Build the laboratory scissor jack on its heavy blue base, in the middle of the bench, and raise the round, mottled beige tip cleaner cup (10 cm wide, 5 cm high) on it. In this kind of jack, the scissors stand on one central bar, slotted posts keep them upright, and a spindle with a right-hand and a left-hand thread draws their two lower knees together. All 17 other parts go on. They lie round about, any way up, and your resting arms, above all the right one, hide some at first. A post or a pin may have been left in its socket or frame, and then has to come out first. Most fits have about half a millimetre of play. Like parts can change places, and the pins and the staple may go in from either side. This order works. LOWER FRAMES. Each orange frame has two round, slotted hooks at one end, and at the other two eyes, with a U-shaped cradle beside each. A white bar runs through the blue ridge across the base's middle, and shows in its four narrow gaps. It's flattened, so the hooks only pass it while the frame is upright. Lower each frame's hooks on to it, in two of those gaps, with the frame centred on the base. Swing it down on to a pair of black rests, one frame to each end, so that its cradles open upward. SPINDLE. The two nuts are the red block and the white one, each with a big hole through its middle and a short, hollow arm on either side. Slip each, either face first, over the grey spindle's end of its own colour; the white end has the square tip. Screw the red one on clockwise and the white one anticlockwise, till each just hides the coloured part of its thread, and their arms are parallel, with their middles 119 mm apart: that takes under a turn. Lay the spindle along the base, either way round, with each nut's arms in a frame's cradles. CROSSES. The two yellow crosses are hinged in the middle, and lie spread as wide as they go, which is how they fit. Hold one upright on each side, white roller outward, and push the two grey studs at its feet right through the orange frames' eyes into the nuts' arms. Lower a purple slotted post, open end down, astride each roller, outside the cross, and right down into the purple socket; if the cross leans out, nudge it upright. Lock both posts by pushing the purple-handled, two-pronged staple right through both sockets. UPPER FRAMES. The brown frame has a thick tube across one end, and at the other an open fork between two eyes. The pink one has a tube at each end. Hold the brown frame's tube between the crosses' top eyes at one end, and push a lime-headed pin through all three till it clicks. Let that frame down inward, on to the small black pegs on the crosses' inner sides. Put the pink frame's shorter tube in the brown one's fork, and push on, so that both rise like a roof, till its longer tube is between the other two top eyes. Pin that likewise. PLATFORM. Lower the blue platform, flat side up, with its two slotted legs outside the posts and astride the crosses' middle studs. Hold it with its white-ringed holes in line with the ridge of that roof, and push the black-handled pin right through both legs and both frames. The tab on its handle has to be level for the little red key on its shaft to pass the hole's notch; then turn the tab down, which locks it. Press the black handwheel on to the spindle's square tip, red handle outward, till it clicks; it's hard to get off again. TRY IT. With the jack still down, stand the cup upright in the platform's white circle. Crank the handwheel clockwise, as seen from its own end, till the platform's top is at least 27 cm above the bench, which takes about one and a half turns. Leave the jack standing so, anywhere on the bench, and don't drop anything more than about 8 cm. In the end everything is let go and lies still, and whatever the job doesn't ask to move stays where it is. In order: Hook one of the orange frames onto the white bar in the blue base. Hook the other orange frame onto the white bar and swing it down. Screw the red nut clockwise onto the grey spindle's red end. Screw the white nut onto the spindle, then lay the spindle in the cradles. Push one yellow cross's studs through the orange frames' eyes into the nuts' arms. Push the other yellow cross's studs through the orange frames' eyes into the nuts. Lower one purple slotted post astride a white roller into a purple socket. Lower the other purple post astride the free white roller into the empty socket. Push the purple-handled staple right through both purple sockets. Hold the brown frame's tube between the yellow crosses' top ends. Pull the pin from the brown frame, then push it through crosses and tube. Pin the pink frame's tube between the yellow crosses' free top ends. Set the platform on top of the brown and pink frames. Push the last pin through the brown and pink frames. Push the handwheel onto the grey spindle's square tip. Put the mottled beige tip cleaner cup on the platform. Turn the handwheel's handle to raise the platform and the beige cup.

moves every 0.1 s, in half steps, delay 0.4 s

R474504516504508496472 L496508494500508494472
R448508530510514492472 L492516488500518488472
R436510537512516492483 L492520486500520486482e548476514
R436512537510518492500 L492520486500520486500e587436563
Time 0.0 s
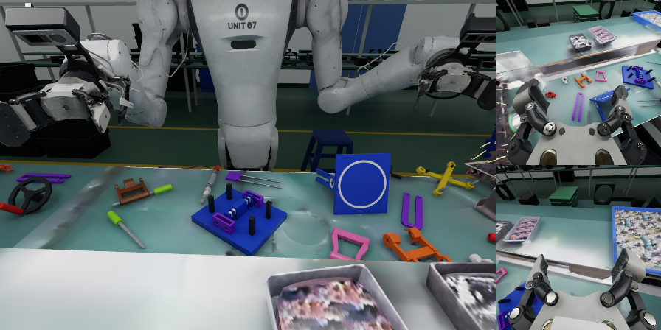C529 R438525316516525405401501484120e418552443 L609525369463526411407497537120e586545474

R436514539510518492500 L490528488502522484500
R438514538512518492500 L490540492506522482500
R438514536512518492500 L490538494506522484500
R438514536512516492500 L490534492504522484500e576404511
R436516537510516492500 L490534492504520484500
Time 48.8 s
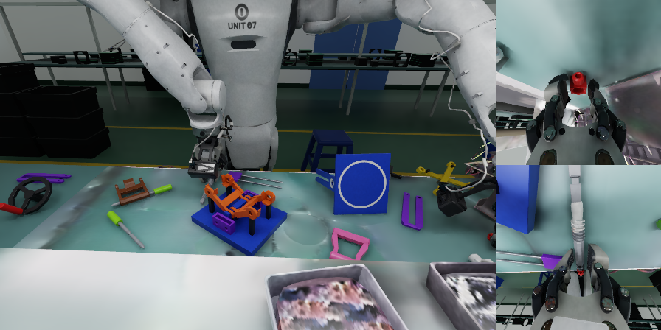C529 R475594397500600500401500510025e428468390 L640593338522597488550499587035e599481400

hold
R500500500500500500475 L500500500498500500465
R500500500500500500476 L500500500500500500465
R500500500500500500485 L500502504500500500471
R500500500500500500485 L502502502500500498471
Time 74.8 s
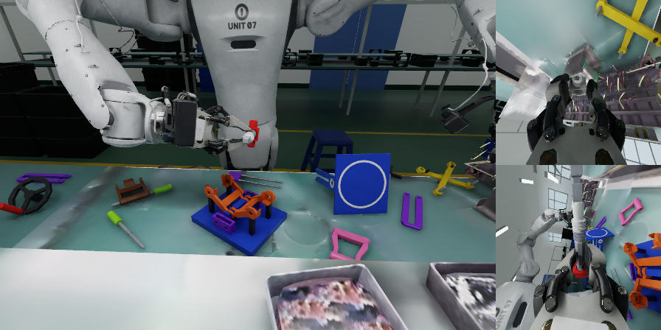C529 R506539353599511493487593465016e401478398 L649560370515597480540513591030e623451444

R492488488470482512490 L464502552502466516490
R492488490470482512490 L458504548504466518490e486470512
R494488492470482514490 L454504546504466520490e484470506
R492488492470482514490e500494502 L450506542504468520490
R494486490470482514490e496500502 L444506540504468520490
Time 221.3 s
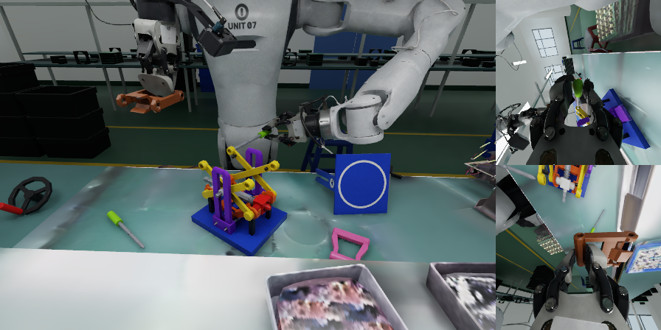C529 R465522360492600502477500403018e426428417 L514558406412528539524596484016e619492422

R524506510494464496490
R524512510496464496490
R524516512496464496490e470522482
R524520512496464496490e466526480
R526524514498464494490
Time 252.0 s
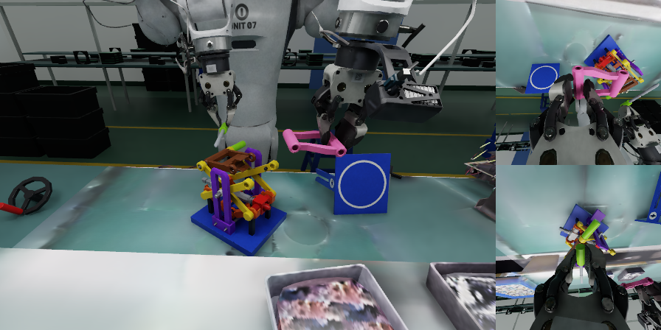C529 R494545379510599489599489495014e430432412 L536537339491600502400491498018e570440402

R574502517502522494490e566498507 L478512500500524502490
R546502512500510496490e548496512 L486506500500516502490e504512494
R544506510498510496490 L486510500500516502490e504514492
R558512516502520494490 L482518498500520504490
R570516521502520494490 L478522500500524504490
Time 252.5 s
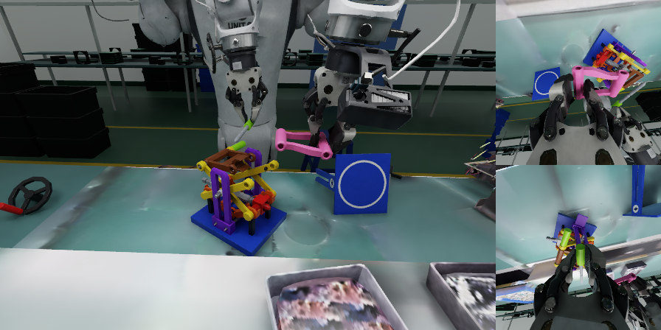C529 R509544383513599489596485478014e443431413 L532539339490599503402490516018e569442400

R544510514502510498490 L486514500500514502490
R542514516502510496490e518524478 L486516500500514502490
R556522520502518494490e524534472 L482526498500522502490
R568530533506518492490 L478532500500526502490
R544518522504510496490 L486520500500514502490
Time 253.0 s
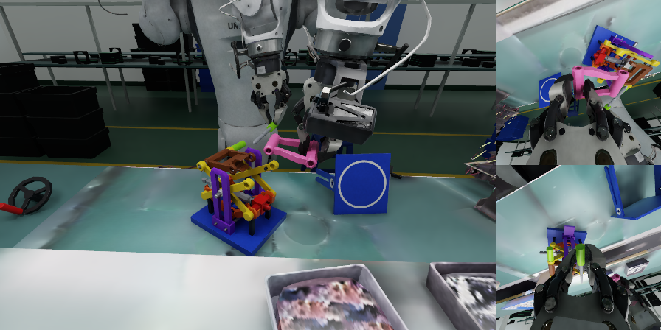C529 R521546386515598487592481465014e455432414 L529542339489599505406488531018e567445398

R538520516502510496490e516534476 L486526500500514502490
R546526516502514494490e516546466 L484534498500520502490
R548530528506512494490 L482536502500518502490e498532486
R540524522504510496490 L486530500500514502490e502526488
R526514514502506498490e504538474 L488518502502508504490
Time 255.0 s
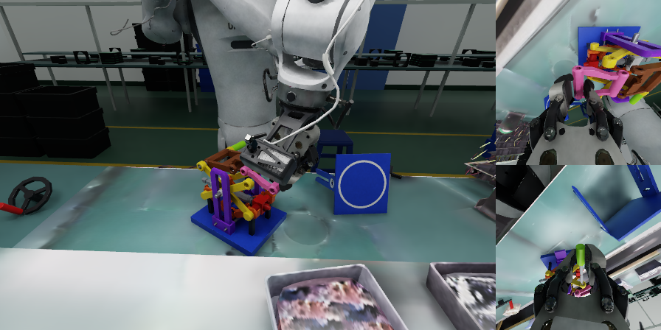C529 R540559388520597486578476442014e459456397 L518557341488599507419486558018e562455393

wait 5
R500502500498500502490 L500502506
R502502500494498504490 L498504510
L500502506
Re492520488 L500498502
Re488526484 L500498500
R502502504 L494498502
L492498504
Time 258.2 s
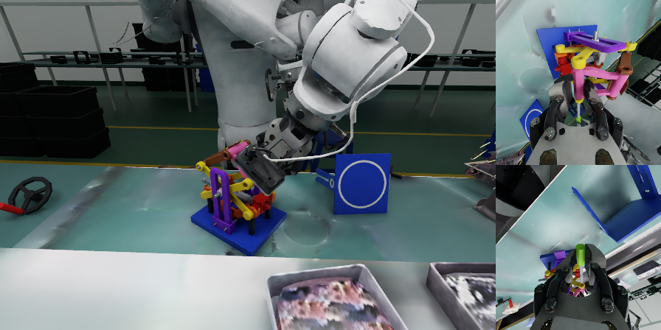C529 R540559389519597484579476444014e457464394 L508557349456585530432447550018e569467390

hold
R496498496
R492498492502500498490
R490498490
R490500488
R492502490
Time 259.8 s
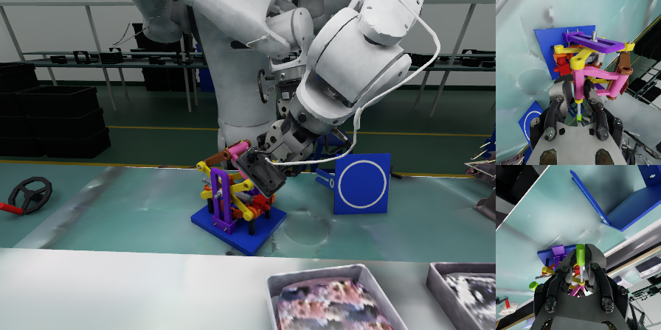C529 R536558383520597485579475444014e451464392 L508558348456585531432447550018e569469390

R490502486
R490502486
R490502488
R494502492
R496502496
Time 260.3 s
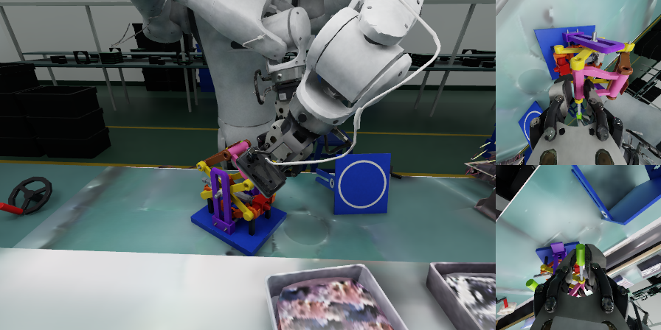C529 R534558380520597485579475444014e449464392 L508557348456584530432447550018e569469390

hold
hold
hold
hold
hold
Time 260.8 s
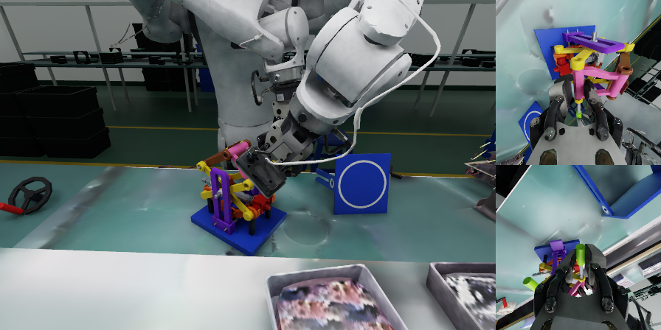C529 R533558378520597485579475443014e448464392 L508557348456584530432447550018e570469390

hold
R496502494 L502500502
R490502488 L502502504
R492502488 L502502504
R492502486 L504502506500502498490
R490502484498500502490 L504504506
R488500480e498490502 L504504506502502498490
R492500486e502488504 L504504506
R488500480 L504504506
R484500476496502502490 L504504508
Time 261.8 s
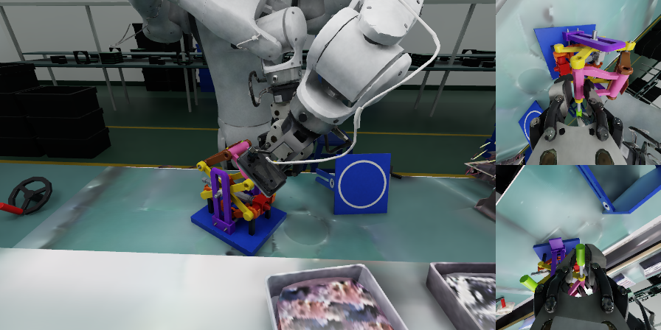C529 R531559376519597485579475444014e447464391 L508557349456585530432447551018e570469390

R482500470494504504490 L504504508
R480500468494504504490 L506506508
R482500470 L506506508
R480500468 L506506508
R482500470 L506506508
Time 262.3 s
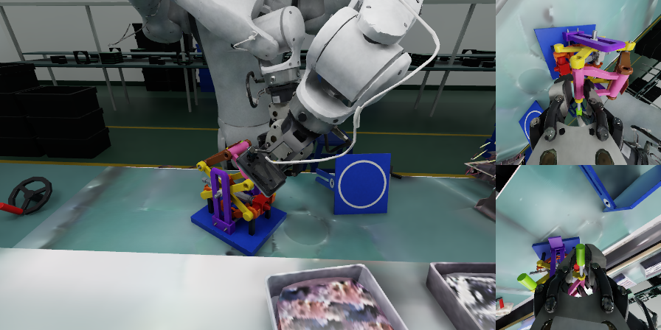C529 R530559374520597486579476443014e446463392 L508557349456585530432447551018e570469390

R484500476 L506504508
R484500476 L504504508
R484500474e498488504 L504506506
R484500472e500486504 L504506506
R482500472 L504504506e492494500
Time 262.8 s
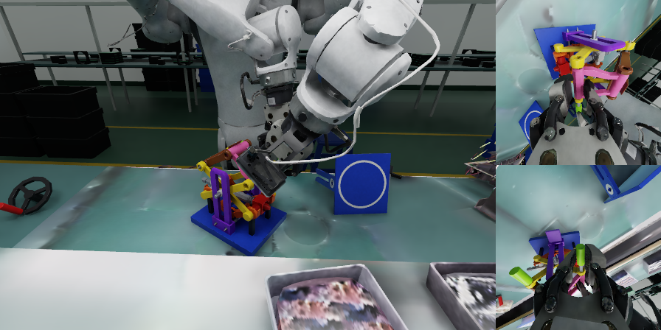C529 R527558370519597485579476443014e444462392 L508557349456585531432447551018e570469390

R484500474 L504506508e490494500
R484500474 L506506508
R486500476 L506506508
R490502482e504488504 L504506508
R488502480e504486506 L504506508
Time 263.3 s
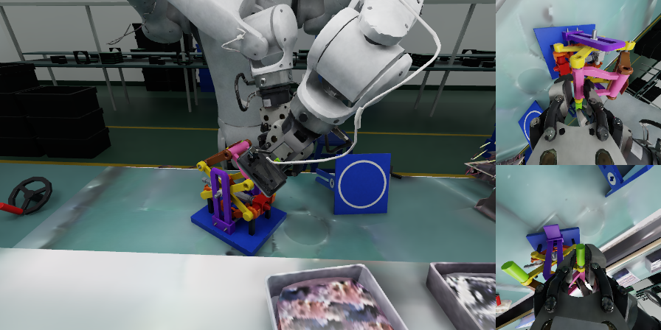C529 R524558366519597485579476443014e443461392 L508557349456585530432447550018e569468390

R484500476494502504490 L504506508
R484500474494504504490 L506506508
R486500476494504504490 L506506508
R486500476494502502490 L506506508
R486502476494502504490 L506506508
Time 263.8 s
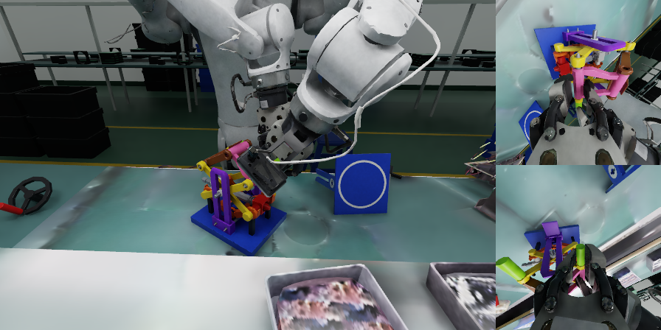C529 R523558365520597486579476443014e443460392 L508557349456585530432447551018e569468390

R486502476494504504490 L506506510
R486500476494504504490 L506506510
R486500476492502504490 L506506510
R486502476492502504490 L506506510
R486500476494502504490 L506506510
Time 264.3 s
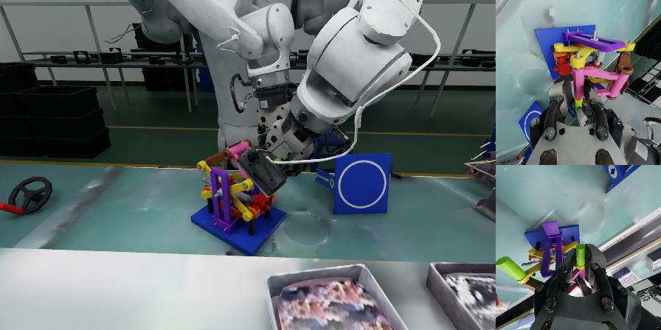C529 R523558365520597486579476443014e443459392 L508557349456585530432447551018e569468390

R490500484496502502490 L504504506
R494500492 L500502502502500498490
R498500498498500500490 L500502500500500500490
R502500504500498500490 L498500498
Re508492504
Re508492504
R500500500500500502514 L500500500498500500514
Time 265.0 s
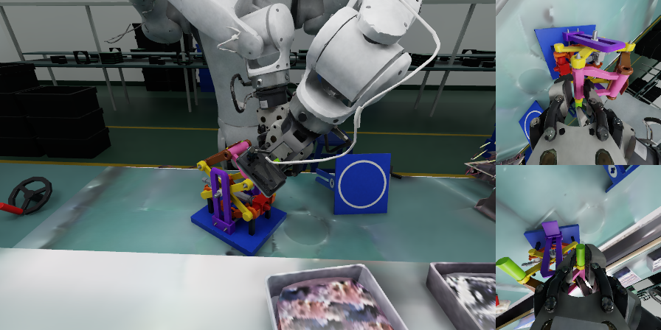C529 R523558364520597485579475443014e443459393 L508557348456585530432447551018e568468390

R500500500500500500513 L500502500498500500512
R502500500500498500510 L500500500500500500509
hold
hold
hold
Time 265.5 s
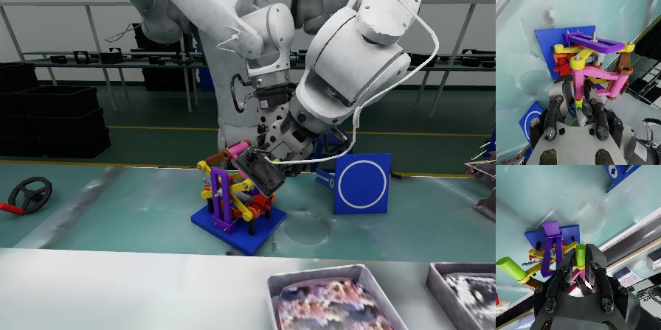C529 R523558365519597485579476444025e443458393 L508558349456585530432447551027e568468390

hold
R496480504 L510482494
R492462506 L518464488
R504448510500508494500 L528444472498490506512
R516444516502516490500 L532436462496482510511
R538468518502522484500e510478512 L534452466496472512507
R556494516502526480500e522498504 L526470472496468514500
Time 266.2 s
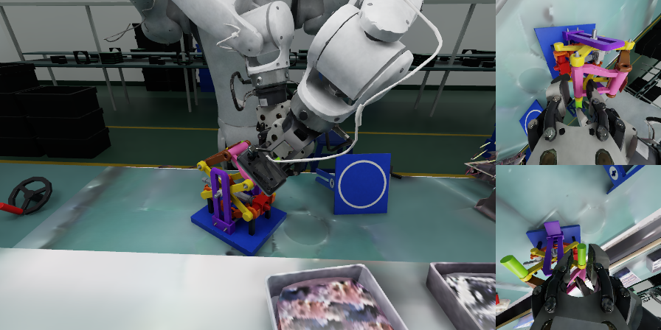C529 R522555366519597487579476444026e443457394 L510555348457585531432447551028e571466391

R558512520504526482494 L530480476498466514500
R560514520506526482494 L532480474498466514500
R562512520506526482500 L536482474498466514500e564502527
R560512520506528480500 L538482474498464514500e564504529
R562510522506528480500 L540482474498464514500
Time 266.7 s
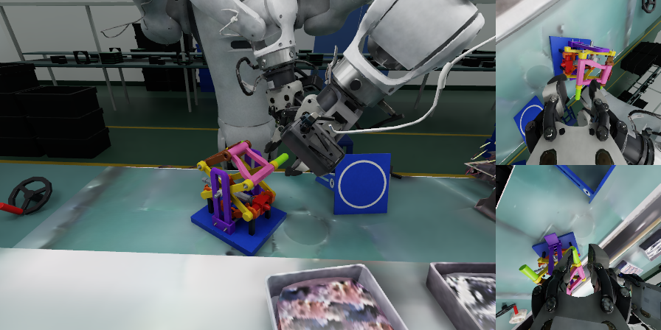C529 R533549370531594484561468428024e445454395 L517544339441580515428440535039e582462395

R560512522506526480500 L542482476498466512500
R562512522506526480500 L548482474498464512500
R562512522508528480500 L550484474498464510500
R564510523508528480500 L554488476498464510500
R562512524506526480500 L556488480500464510500e552516542
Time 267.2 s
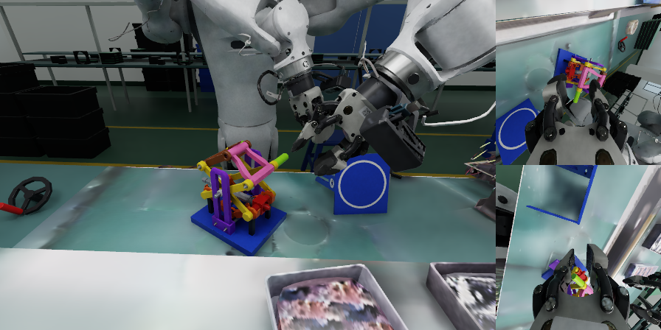C529 R549552374543588478533462413021e452461394 L526540331431572492428432513039e597462402

R536508516504514490500 L562490482500464510500e552520544
R512504510 L560488482498464512500
L562492486500464510500
L564492485500464510500
L568496489500464508500
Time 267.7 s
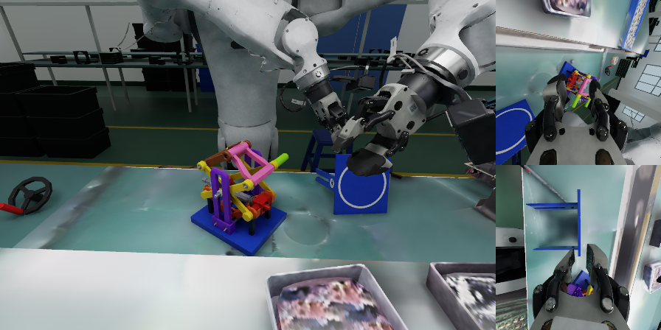C529 R563555379551581472507464407021e459468393 L541536324431565467434426490039e609463412

L570500493500464508500
L572500497500464508500e536526552
L572502501502464508500e534530554
L542502502502480506500
L540504506502480506500
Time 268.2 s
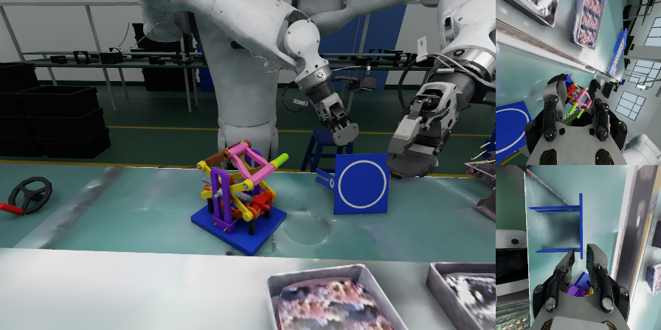C529 R563554378551581472506464407021e459469393 L558535320441559445447420470039e618466423

L558504508502470506500
L546506508502478504500
L542506510502480506500
L558510514502470506500
L548508512502478504500
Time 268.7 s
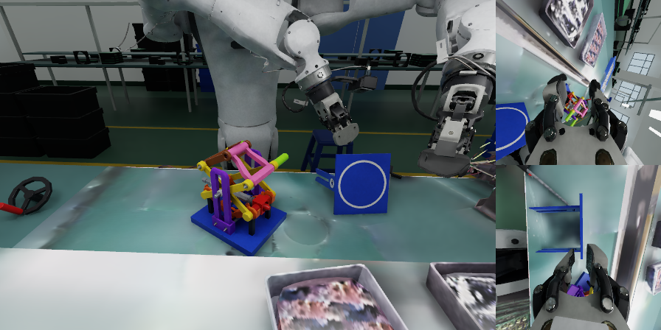C529 R563554378551581472507464407021e459469393 L573536320455558432461419457039e624470433

L542510518504480506500
L556512522504470506500
L546512518504478504500
L538514522504480504500
L552516528506472506500
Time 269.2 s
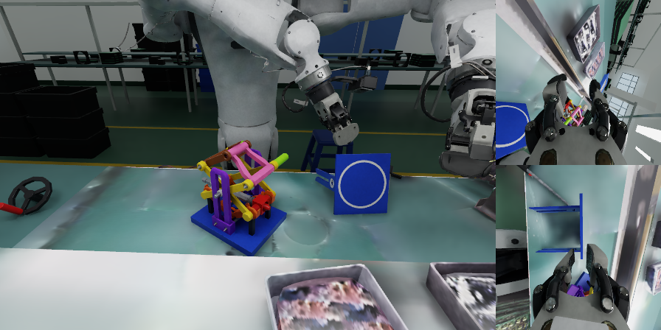C529 R563554378551581472507464407021e459469393 L585538323467557425475418449039e628473441

L542516526506478506500
L540516528504478504500
L548522536506472504500
L540520532506478506500
L534522536506480506500
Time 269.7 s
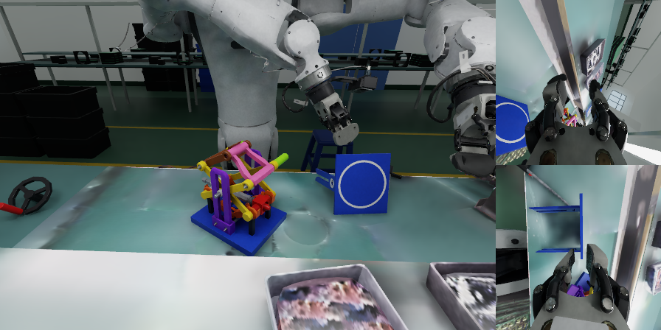C529 R563554378551581472507464407021e459469393 L598542328482560422491420441039e630477450

L542528544508474506500
L534526540508478504500
L530524542508480504500
L534528550510476506500
L530528546508478506500
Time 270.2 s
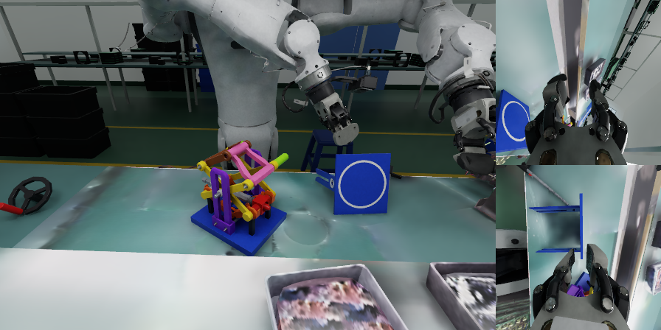C529 R563554378551581472507464407021e459469393 L610548337497563422508423437039e631480458

L524528548508478506500e498494522
L526532556510476506500e498490524
L524532552512480504500
L520530554512480506500
L518530558510478506500
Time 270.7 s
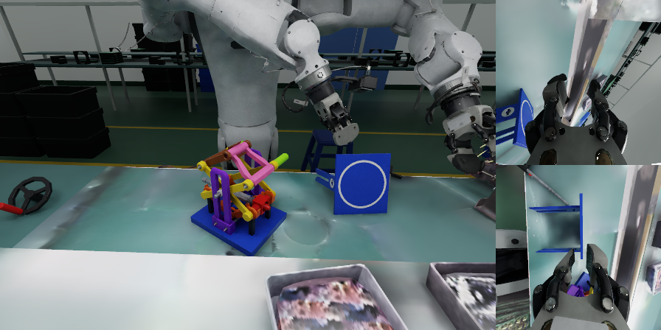C529 R563554378551581472507464407021e459469393 L618554348510568428525428435039e630482466

L516530556510478506500
L510530558512480506500
L508530562512478506500
L506532562512480506500
L500530562514480506500
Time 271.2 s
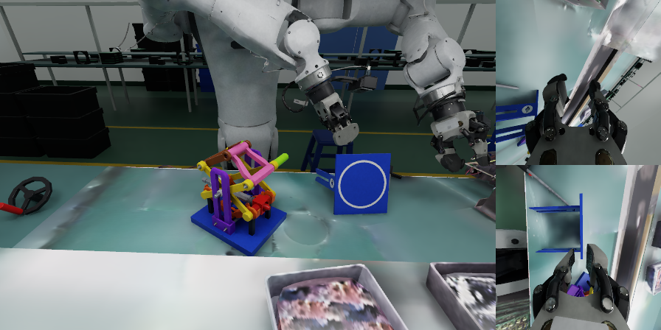C529 R563554378551581472507464407021e459469393 L624562362520576438541436435039e630481472

L499530566514480506500
L497530564514482508500e496486514
L493530568514480508500e498484512
L491526568514482506500
L487528570516482508500
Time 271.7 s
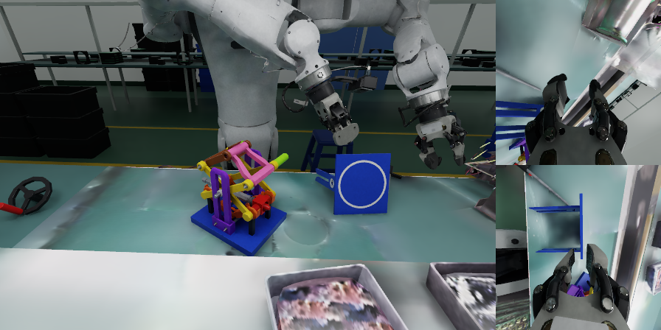C529 R563554378551581472507464407021e459469393 L626569378527584452556446437039e629481477

L492516542510488504500
L488514540510490504500
L482520556512486506500
L481522564514484508500
L486514544510490506500e498488502
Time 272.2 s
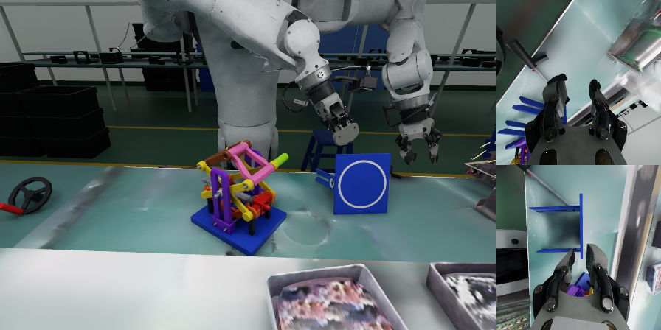C529 R563554378551581472507464407021e459469393 L624576393528590467569457442039e628479481

L488510534508492504500e500486498
L486510534508494504500
L484508530508494504500
L488506526508494502500
L490506522506496502500
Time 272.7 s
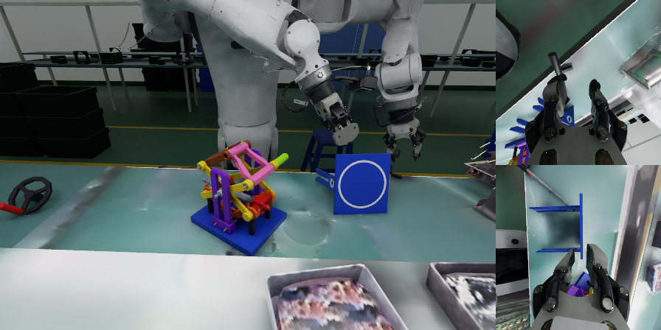C529 R563554378551581472507464407021e459469393 L621580405527594479577466446039e627478483

L492506518504496502500
L494504516
L494504514502496502500
L494504514504496502500
L494504514
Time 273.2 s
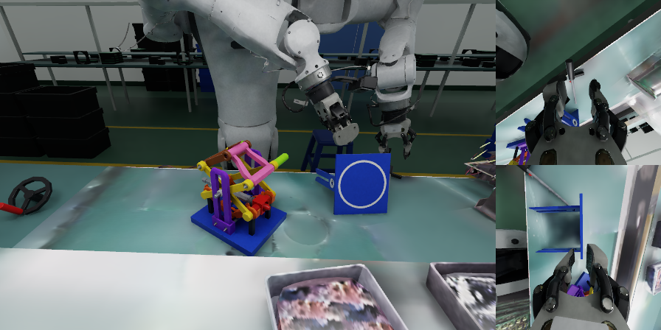C529 R563554378551581472507464407021e459469393 L618581411525596485580471448039e627477483

L494502510502498502500
L498502506
hold
hold
hold
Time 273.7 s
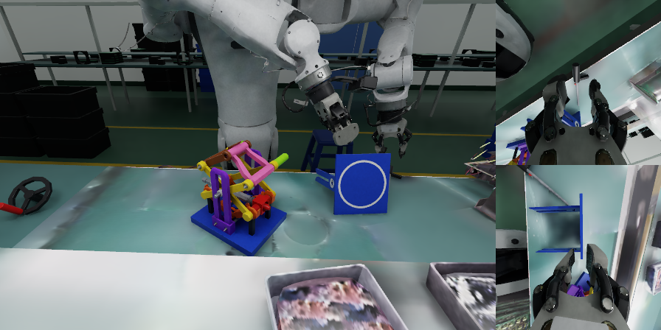C529 R563554378551581472507464407021e460469393 L617582414524596488582473449039e627477483

R502516492 L504520498506498510500
R504530484 L506534496512496518500
R502534484500502500500 L514532490510496516500
R500522490 L510518490504498508500
R504516494 L508516494502500502491
R508516492 L502518498500500500491
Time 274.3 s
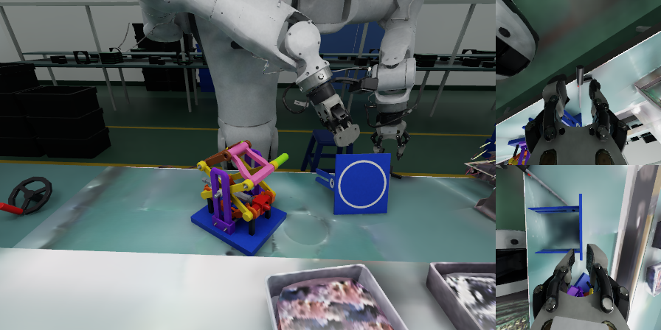C529 R564557377551581472507464407021e460470393 L617586415517598493584482450039e627477482

R510518494 L504518498500500500494
R508516496 L504516500
R506512496 L504514500
R506512496 L502514500
R504508496 L502508500
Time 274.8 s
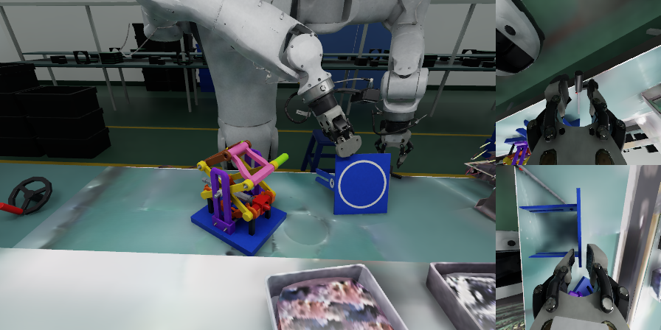C529 R565561375551581471506464407021e462474393 L618591414513599495586486450031e629478477

R502508498 L502508500
R502508496 L502510500
R502508498 L502506500
R500504500
R500502500500500498480 L500502500500500498469
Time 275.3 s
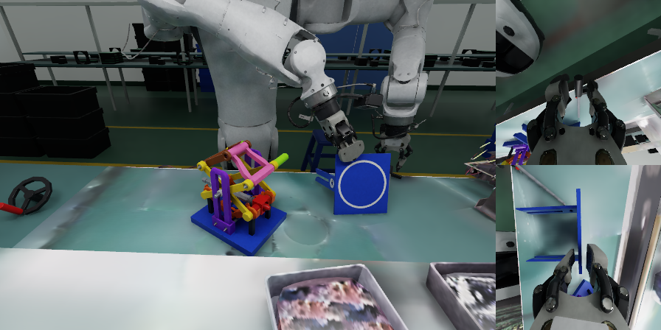C529 R567563374551581471506464407021e464476393 L618593413513599495586486450031e629479474

R500502500500500498479 L500502500500500498469
R498502498500500500491e504492502 L500500500500500500482
R496502498500500500495e504492502 L500500500500500500485
R496502498498500502495 L500500500500500500485
R498502498498500502495 L500500500500500500485
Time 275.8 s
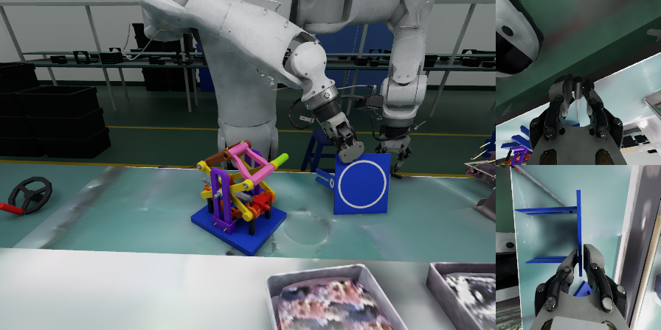C529 R568564374552581472506464407006e465476394 L619594413514599495586486450016e629479474

hold
hold
hold
hold
hold
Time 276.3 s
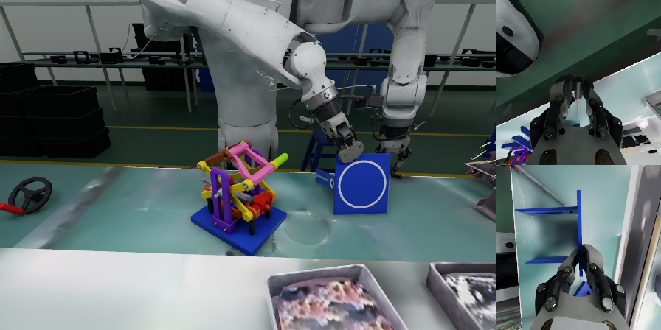C529 R567564374551581471506463407006e464474394 L619594413514599496586486450016e629479475

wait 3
R494464492498502498495 L504464496498504496490
R490426486494502496495 L506426492496508492490
R484418466484502490495 L510440480492512488490
R472438456478500488495 L512470472490516484490
R466456456480500488495 L510486480492516484490
R464458456478500488495 L510488480492516484490
R462456456476500488495 L510486478492518482490
R462458458478500490495e452484496 L508486478494516482490e504490486
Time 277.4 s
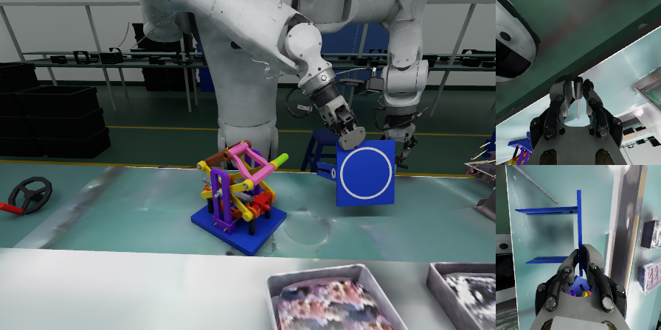C529 R563551368555575463503454411006e458468393 L621584411522597490579476444016e628478480

R458458460478498490495e450484496 L506486478494516484490e504490486
R456456462478498490495 L506484478492518482490
R458458466478496490495 L506484478492516482490
R456456468476494490495 L504484478494516484490
R450456468476494492495 L504482476494518482490
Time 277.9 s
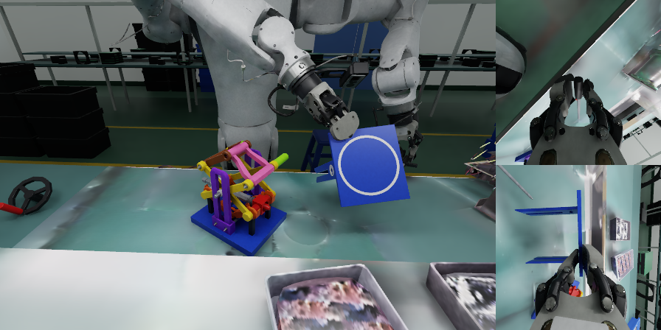C529 R554541357562560449498437422006e447462392 L624580405535591480565461435016e628477479

R452456470478496492495 L504482478492516482490
R450456474478494492495 L500480478492516484490
R448454478476490492495 L500480478494516482490
R448458478478492494495 L500480478494516484490
R446460482480490494495 L498480476492516484490
